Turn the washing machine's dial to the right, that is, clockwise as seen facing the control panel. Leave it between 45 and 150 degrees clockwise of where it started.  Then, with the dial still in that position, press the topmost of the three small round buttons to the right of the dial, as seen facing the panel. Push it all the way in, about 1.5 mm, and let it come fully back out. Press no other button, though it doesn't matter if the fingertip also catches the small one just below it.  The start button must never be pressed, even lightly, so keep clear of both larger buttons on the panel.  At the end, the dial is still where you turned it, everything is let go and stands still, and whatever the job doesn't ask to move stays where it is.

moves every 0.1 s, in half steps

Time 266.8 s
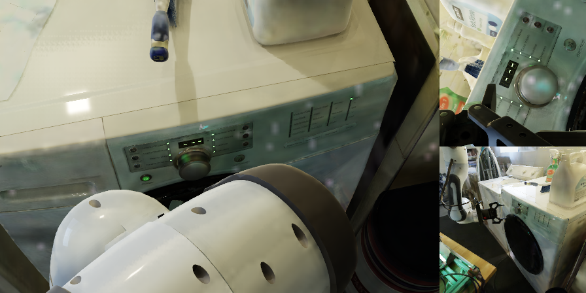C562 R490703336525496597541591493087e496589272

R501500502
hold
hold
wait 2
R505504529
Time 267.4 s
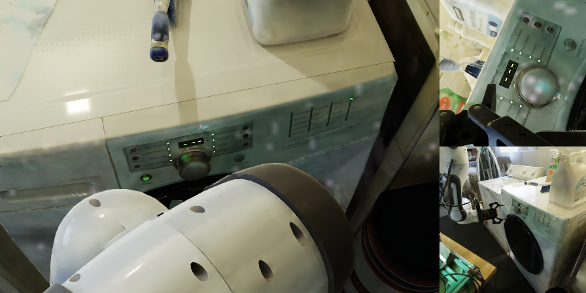C562 R490703336525495597541591494087e496589272

R508508553
R512510560
R508516562
R504520558494502501500
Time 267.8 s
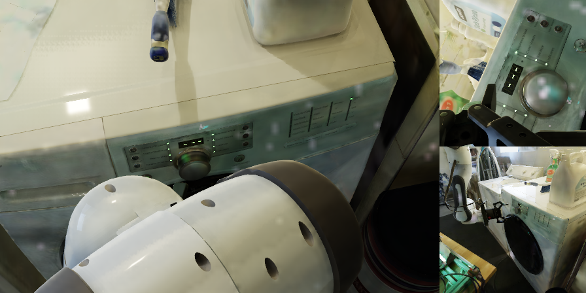C562 R491702343524493597540592497087e497590274

R501520553493502500500
R501520546492502498500
R502518538492502498500
R502518531492502498500
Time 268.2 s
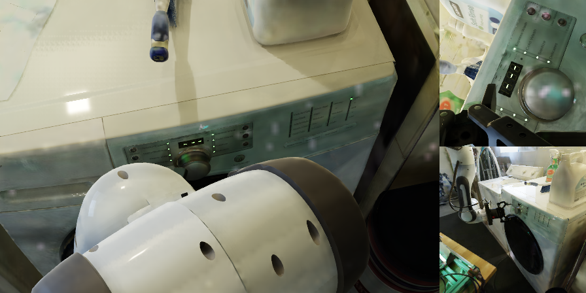C562 R490703350524493597539592497087e498591276

R502516527492502498500
R501516525492502498500
R501516525492502498500
R501514522494502497500
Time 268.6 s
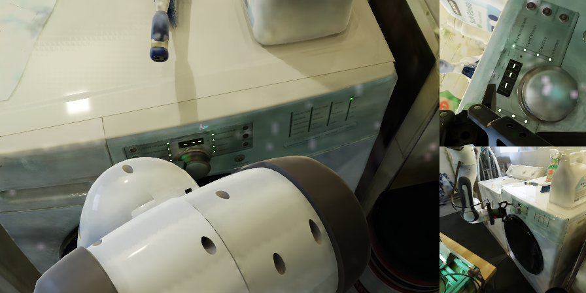C562 R490704352524493597539592497087e498592276

R502514520494502497500
R502514515492502498500
R503514512492502498500
R503512510492502498500
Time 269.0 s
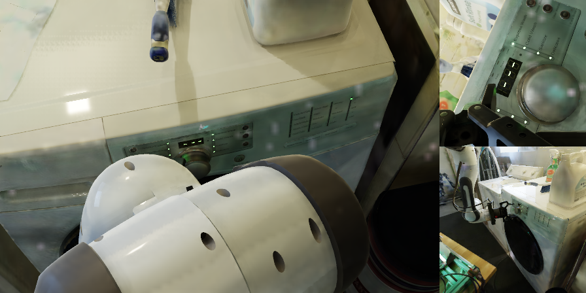C562 R490704354524493597539592497087e498593277

R504512507492502498500
R504512507492502498500
R504510507492502498460
R503508505495502499460
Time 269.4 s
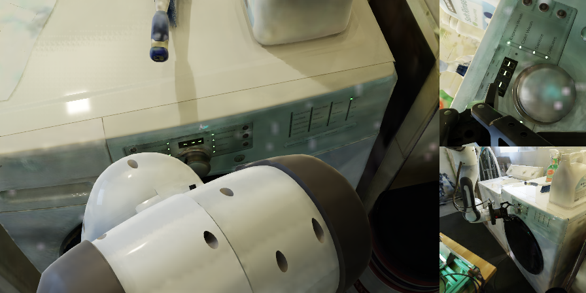C562 R490705355524494597540592496084e498593277

R502502503496500498460
R497500499497500499460
R496498498498500501460
R498500497498500501460
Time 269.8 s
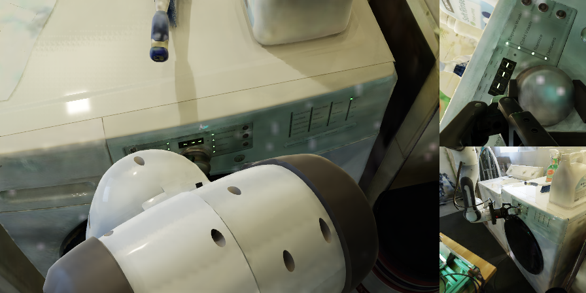C562 R490706356525495597540591494052e499593278

R498500497498500501460
R498500497500500500460
R498500497500500500460
R498500497
R498500497
R498500497
R498500497
R498502497496502516490
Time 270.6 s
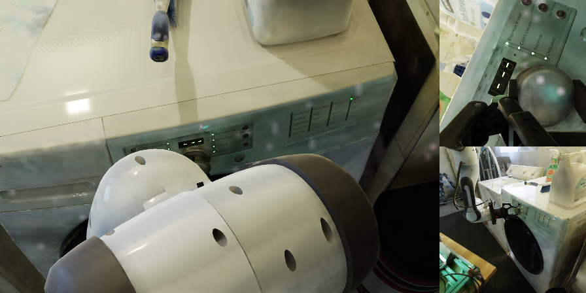C562 R490706356525495597540592494052e500592277

R500502496491506533490
R500502496488508546490
R500502496486508555490
R498502497487508556490
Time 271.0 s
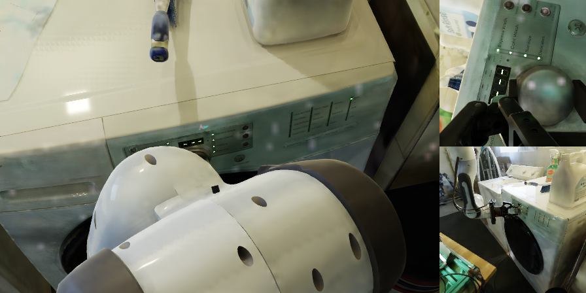C562 R490706356529506596519597488052e503588274

R498502497487508556490
R498502497487508556490
R498502497487508556490
R498502497487508556490
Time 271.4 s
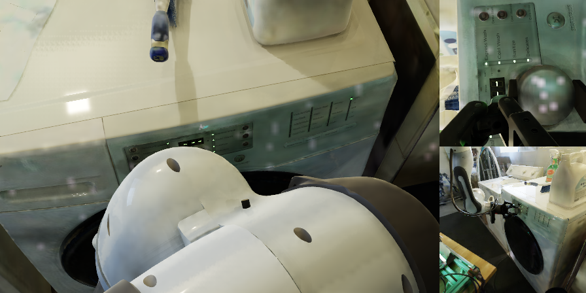C562 R491706355529520593491598481052e507582267

R497502495487508556490
R497502495487510556490
R497500495487510556490
R497500495487510556490
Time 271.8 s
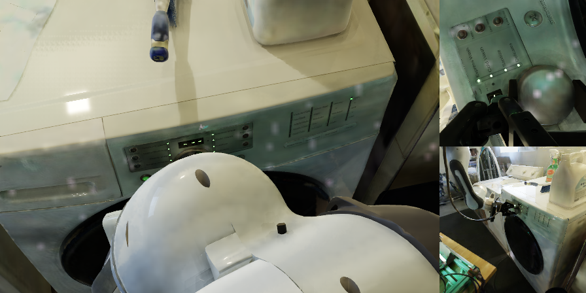C562 R490707355526533591467591476052e510577261

R497500495488510558490
R497500495489508557490
R495500496489508557490
R495500496489508557490
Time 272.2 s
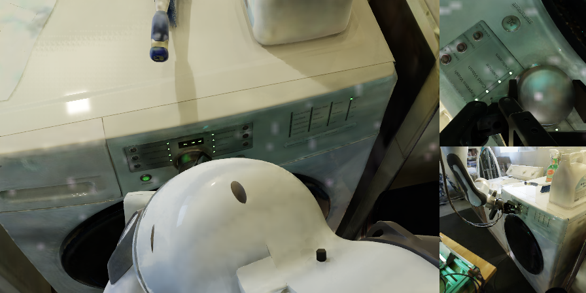C562 R490707355519547586439574472052e513574256

R495498496489508557490
R498498497494506541490
R498498497496504525490
R498496497500502512490
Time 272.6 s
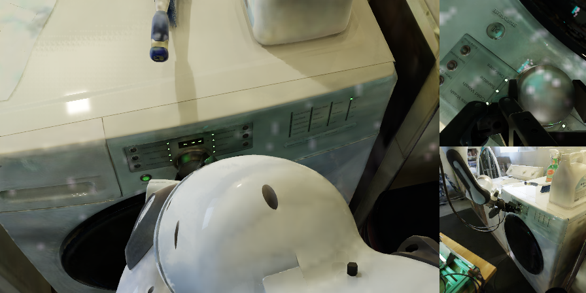C562 R490707355512554583426561471052e515573254

R498496497501502509490
R498496497501502506490
R498496497501502506490
R498496497501500506490
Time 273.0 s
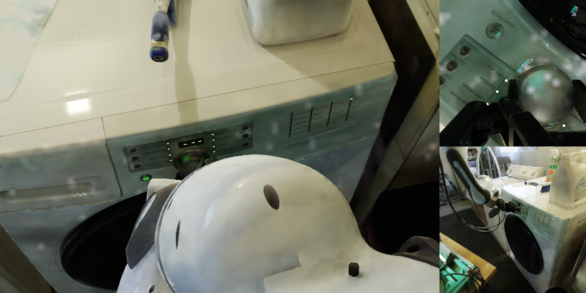C562 R490707355511554583425560471052e515573254

R498496497501500506490
R498496497
R498496497
R498496497
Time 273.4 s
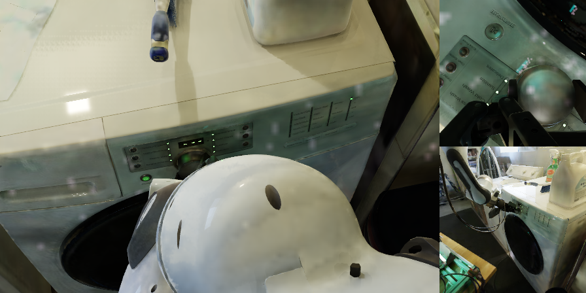C562 R490707355511554583424559471052e515573254

R498496497
R498496497
R500496496501500502536
R499496494501500502536
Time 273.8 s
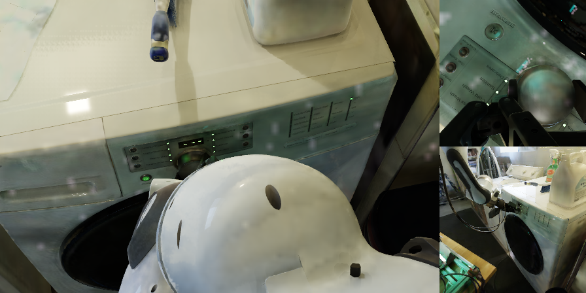C562 R490707355511554583424559471052e515573254

R507492464501500502536
R517484442503502501527
R520480447504502500518
R544462460506500494508
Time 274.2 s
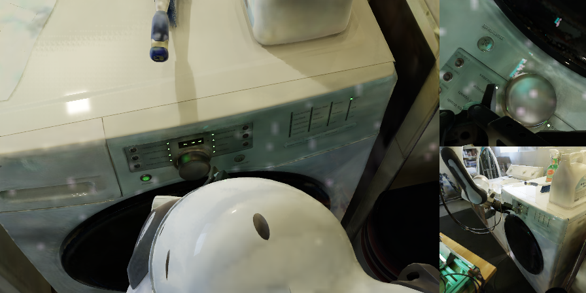C562 R490708348509557582423557470088e514571250

R564446479506500487500
R583438503506500483460
R596434522505500481460
R582448526503500482460
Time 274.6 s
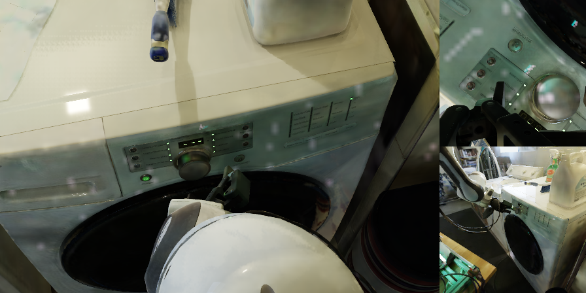C562 R497702345511555583426560469073e513568240

R576456539502500483460
R566464542502500483460
R560468548500498484460
R547476544502498487460
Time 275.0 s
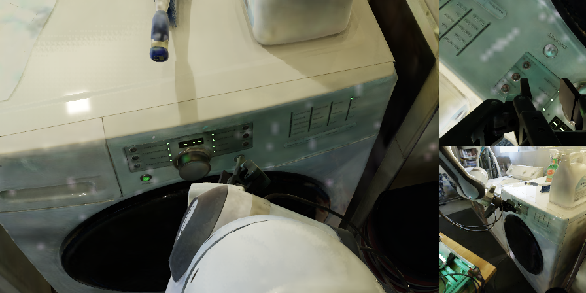C562 R506696349514554583431565469027e514567236

R538482550500500488468
R529488550500500488478
R525492550500500488488
R524498549499500491500
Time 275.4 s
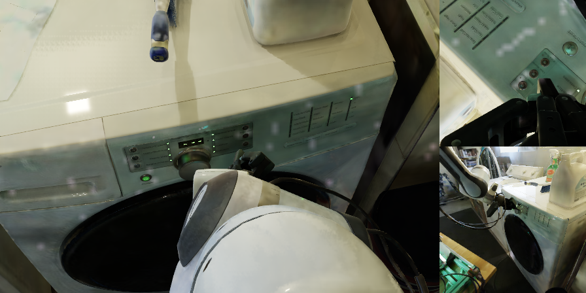C562 R508693353514552584434568469000e515567236

R523504547498502492500
R524508546498502492500
R524508546498502492500
R524508546498502492500
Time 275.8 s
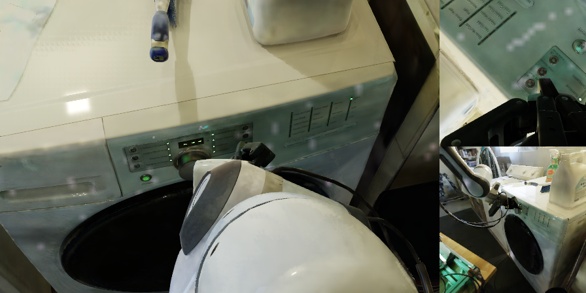C562 R509692356515552584435569468000e515568238

R524508541497504495500
R523510535497504495500
R522510529497504495500
R520510526498504497500
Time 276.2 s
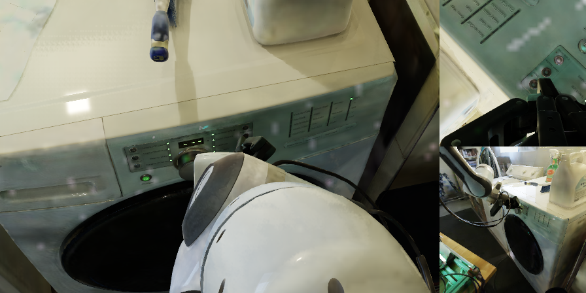C562 R509692358515552584436570468000e516568240

R521510525498504497500
R521508525498504497500
R518508522
R512508516
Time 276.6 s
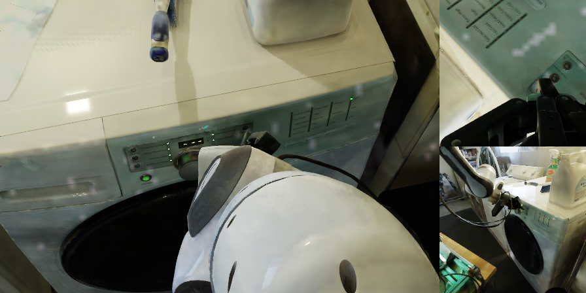C562 R511693360516552584436570468000e517568242

R505506509
hold
hold
R498496497
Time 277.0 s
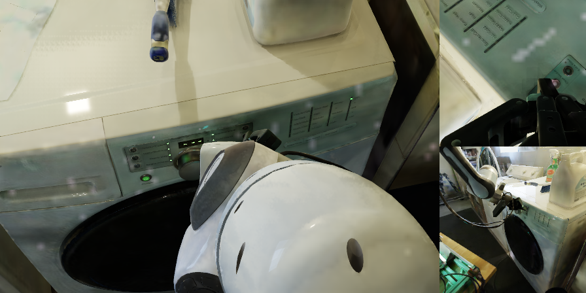C562 R512694361517553583436570468000e517569244

R498494497
R498494497
R498494497
R498494497
R498494497
R498494497
R498494497
R498500501
R498506504
R497508506
R496510509
R495510512
R494510513
R493510516
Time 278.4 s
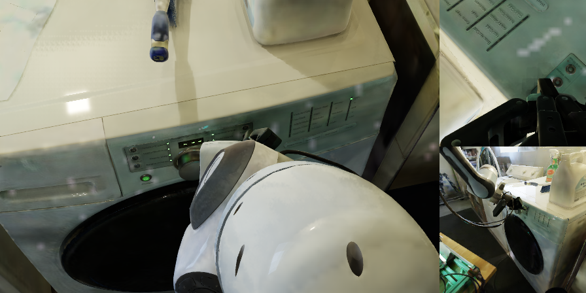C562 R512693361517553583437570468000e517569244

R494510517
R492512518
R492512518
R492514518
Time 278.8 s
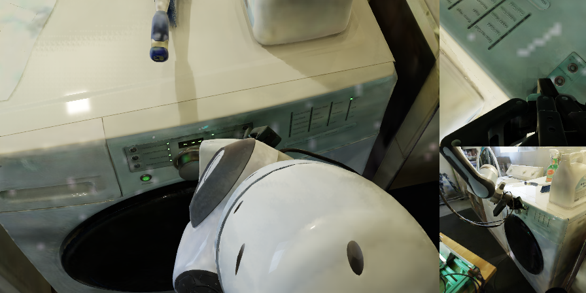C562 R512693362517553583437571468000e517569244

R491514517
R493514516
R493514516
R491514517
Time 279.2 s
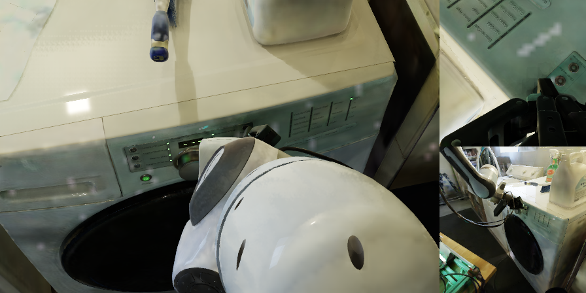C562 R512693363517553583437571469000e517569245

R493514516
R494512513
R496508509
R497504506
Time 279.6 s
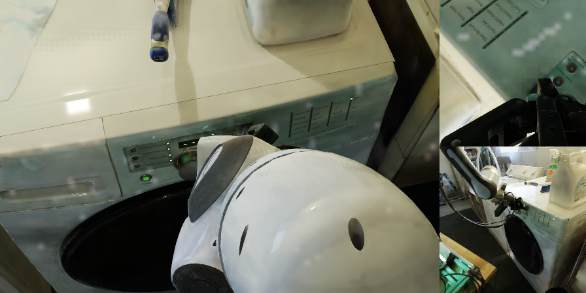C562 R511695364517553583437570468000e518570247

R497502506
R497502506
R497502506
R499502505
R497502506
R497502506
R499502505
R499502505
R499502505
R497502506
R497502506
R499502505
R504498484
R510494462
R509492460
R514486445
R516476440
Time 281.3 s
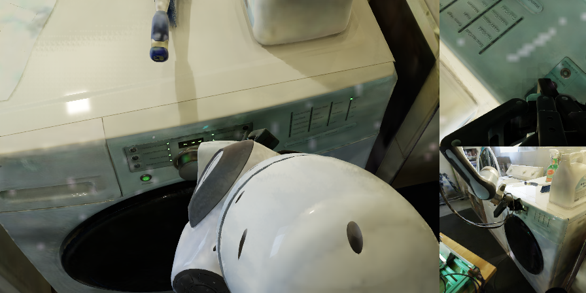C562 R512696361518554583437570468000e518569245

R517470434
R517468434
R514470441
R515468438501500502540
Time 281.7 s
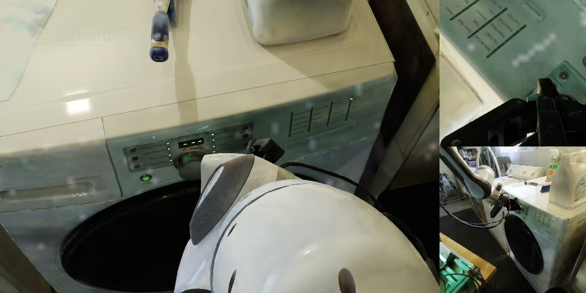C562 R513693357518552583437571469002e516568240

R515466434501500502540
R512470442500500504540
R510476450500500504540
R509482460500500504540
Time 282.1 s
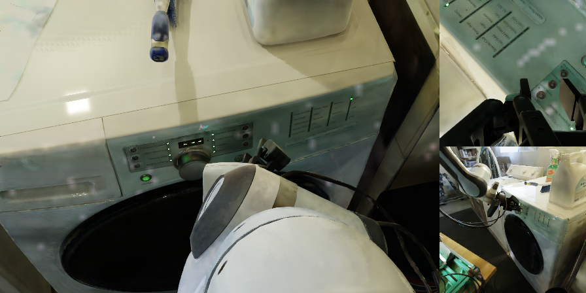C562 R514691353519552583437572469037e515567234

R509488467499498503540
R508492470499498503540
R506494471498498504536
R508492474499500503526
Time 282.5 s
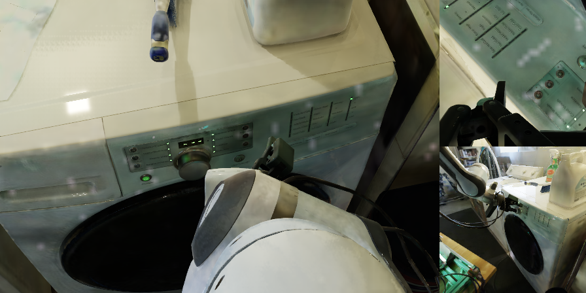C562 R514690351517553583437571468076e514567232

R508490482499500503516
R504492491501500502507
R501496497
hold
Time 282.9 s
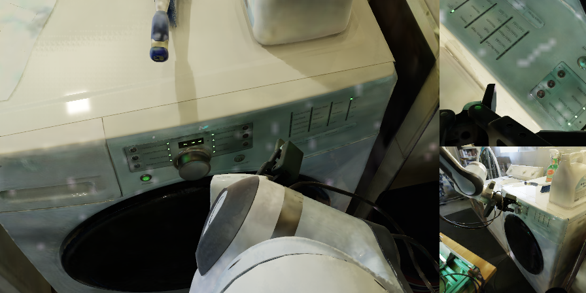C562 R515689348517552584436571469087e514566228

R498504504
R499506505
R500506504
R500506504
R500506504
R499506505
R499504505
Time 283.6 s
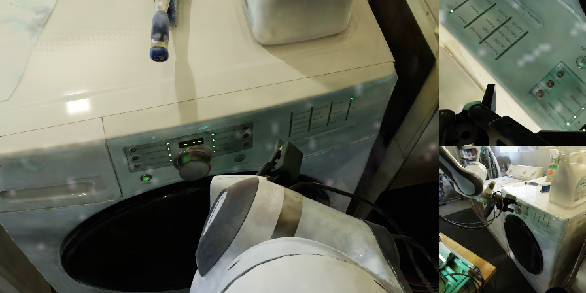C562 R515689348517553583437571468087e514566228

R499502505
R499500505
R499498505
R499498505
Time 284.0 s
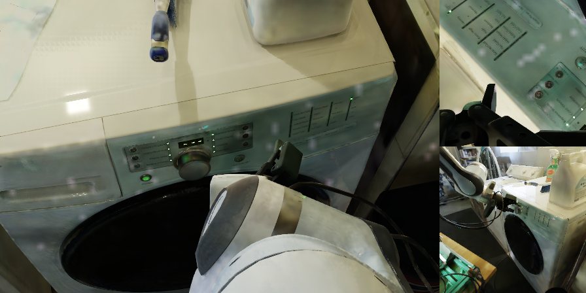C562 R515689349517553583436570468087e514566229

hold
hold
hold
hold
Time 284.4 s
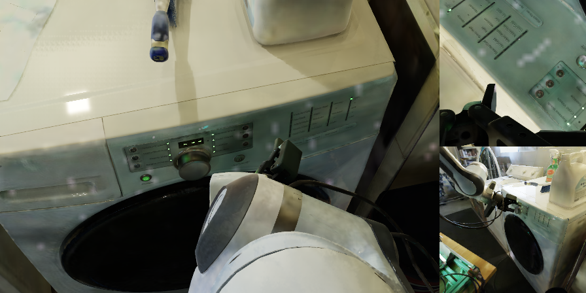C562 R515689349517553583436570468087e514566229

hold
hold
hold
hold
